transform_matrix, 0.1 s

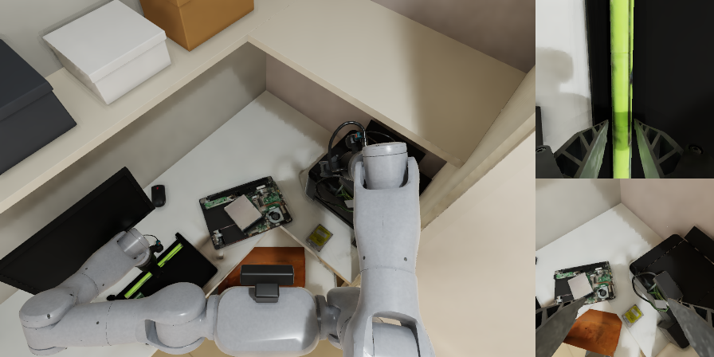R 354 -189 548, 57 10 -82, 16 -99 -1, 82. L 221 423 20, 0 0 -100, -65 -76 0, 26. Camera -105 8 1260, 51 -1 -86, 0 -100 1
right matrix: 0.809 0.160 0.565 0.354 0.128 -0.987 0.096 -0.189 0.573 -0.005 -0.819 0.548; gripper: 0.082
left matrix: 0.757 -0.653 -0.001 0.221 -0.653 -0.757 -0.001 0.423 0.000 0.002 -1.000 0.020; gripper: 0.026

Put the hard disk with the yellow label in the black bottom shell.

left matrix: 0.757 -0.653 -0.001 0.221 -0.653 -0.757 -0.001 0.423 0.000 0.002 -1.000 0.021; gripper: 0.033
